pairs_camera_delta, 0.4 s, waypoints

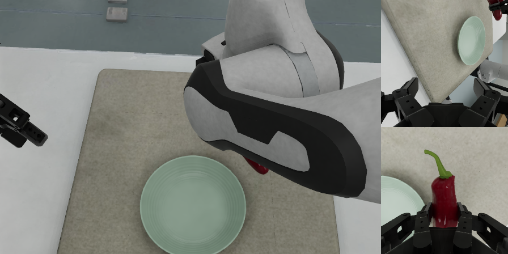R 91 10 706, 1 52 85, 82 -49 29, 38. L -261 22 623, 61 62 50, 67 -6 -74, 85. Camera 757, 0 -50 -87

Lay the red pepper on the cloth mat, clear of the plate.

R: position x=+110 y=+64 z=+5 rotation rx=+1.5 ry=+1.9 rz=+4.3 grip=-38 | L: position x=+0 y=+0 z=+0 rotation rx=-0.1 ry=+0.0 rz=+0.0
